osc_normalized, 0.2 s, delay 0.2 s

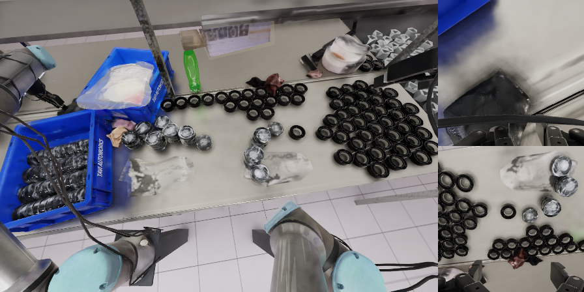R 378 -359 420, 48 3 -88, -1 100 2, 87. L 634 829 34, 0 0 -100, 27 96 0, 37. Camera 123 1 651, 43 1 -90, 1 -100 -1

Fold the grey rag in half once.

[0.000, 0.000, 0.000, 0.000, 0.000, 0.000, -0.99, -0.001, 0.005, -0.008, 0.000, 0.000, 0.000, 0.17]
